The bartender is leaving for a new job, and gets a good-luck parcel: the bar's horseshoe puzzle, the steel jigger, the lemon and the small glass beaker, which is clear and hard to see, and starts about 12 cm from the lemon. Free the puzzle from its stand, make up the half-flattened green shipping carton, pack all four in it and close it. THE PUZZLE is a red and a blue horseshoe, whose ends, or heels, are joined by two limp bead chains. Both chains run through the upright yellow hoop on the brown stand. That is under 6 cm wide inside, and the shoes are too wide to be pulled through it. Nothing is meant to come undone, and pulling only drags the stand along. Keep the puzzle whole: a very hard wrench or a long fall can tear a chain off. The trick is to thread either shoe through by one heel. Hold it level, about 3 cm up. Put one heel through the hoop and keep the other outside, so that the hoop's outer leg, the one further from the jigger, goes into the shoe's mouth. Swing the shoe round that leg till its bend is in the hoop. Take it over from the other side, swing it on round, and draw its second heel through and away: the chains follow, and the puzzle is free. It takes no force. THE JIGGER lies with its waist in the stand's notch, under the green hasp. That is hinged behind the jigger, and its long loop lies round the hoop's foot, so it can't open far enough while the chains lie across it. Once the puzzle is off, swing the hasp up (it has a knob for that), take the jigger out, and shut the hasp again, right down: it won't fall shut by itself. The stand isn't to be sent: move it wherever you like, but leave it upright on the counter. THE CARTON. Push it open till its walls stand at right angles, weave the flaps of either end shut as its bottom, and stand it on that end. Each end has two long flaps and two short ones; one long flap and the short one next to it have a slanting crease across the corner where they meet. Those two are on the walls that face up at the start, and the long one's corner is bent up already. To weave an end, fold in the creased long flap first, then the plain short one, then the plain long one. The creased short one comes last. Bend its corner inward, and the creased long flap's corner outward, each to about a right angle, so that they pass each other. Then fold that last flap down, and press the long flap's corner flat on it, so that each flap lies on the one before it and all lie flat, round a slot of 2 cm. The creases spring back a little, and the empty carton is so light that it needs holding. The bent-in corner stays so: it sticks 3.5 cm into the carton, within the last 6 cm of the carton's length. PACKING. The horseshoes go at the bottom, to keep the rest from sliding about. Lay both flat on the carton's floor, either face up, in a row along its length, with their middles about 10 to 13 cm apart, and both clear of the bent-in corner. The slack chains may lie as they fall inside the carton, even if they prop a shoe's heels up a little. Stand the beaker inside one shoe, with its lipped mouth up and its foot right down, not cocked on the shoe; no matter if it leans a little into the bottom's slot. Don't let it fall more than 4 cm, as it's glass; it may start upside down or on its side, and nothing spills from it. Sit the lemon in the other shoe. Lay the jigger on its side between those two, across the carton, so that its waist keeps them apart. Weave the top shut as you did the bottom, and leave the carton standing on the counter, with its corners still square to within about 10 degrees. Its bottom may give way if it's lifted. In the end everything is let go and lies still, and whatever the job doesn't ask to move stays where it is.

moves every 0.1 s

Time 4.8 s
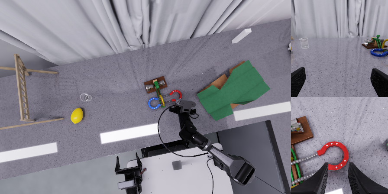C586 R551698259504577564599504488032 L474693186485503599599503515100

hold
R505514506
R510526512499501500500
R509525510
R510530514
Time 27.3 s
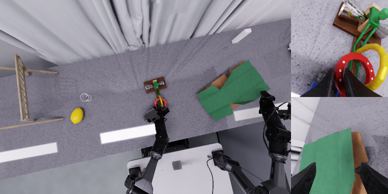C586 R658680263526560576541565435071 L517713253491571570577461550017

L491493493501483504490
L491492495501490505490
L491492497501495506490
L492492498501496506490
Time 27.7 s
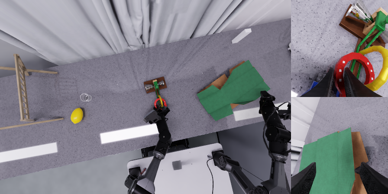C586 R658680263526560576541565435071 L517713252485571569572460557017

L492492498501496506490
L491492497501496506490
L493493498501497506490
L493495498501498505490
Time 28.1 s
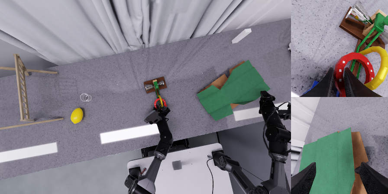C586 R658680263526560576541565435071 L516712252482570569573462557017

L494496499501498503490
L495498500
L495499500
L496499500
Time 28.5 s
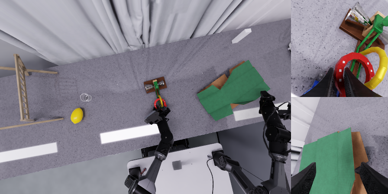C586 R658680263526560576541565435071 L516711252481569569573463557017

L496499500
L496499500
L497499500
L497499500
L498499500
L498500500
L498499500
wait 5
